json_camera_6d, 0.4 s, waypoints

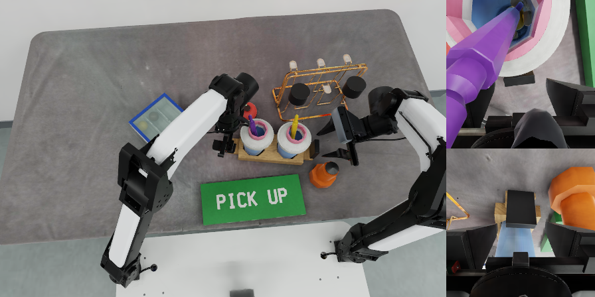R 289 -12 772, -61 31 73, 5 93 -36, 65. L 18 -31 780, 4 37 93, -22 91 -35, 68. Camera 796, -1 -35 -94
{"right": {"position": [0.289, -0.012, 0.772], "rotation": [0.788, 0.184, 0.587, 0.049, 0.932, -0.359], "gripper": 0.065}, "left": {"position": [0.018, -0.031, 0.780], "rotation": [0.975, 0.190, -0.117, -0.219, 0.909, -0.355], "gripper": 0.068}}

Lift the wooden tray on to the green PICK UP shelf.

{"right": {"position": [0.277, -0.008, 0.783], "rotation": [0.780, 0.192, 0.596, 0.045, 0.932, -0.359], "gripper": 0.066}, "left": {"position": [0.020, -0.028, 0.792], "rotation": [0.975, 0.184, -0.124, -0.216, 0.916, -0.339], "gripper": 0.068}}
